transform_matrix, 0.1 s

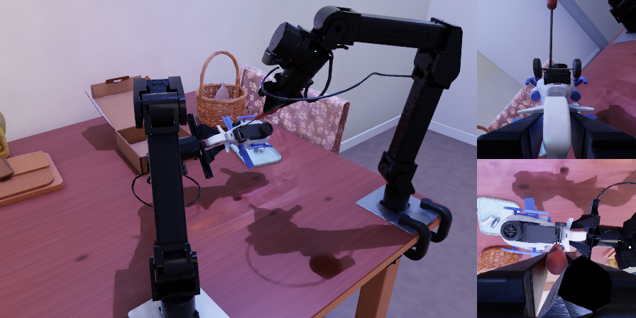R 209 -56 253, 55 19 -81, -15 98 13, 17. L 328 -12 135, -8 -100 -5, -69 9 -72, 24. Camera -486 516 633, 71 -50 -50, -57 -82 0
right matrix: -0.822 -0.147 0.550 0.209 -0.048 0.981 0.189 -0.056 -0.567 0.129 -0.813 0.253; gripper: 0.017
left matrix: -0.724 -0.685 -0.082 0.328 0.026 0.092 -0.995 -0.012 0.690 -0.722 -0.048 0.135; gripper: 0.024

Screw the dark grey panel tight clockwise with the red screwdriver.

right matrix: -0.791 -0.239 0.563 0.207 -0.179 0.971 0.160 -0.055 -0.585 0.026 -0.811 0.255; gripper: 0.000
left matrix: -0.724 -0.685 -0.081 0.328 0.025 0.091 -0.996 -0.012 0.690 -0.722 -0.048 0.135; gripper: 0.000
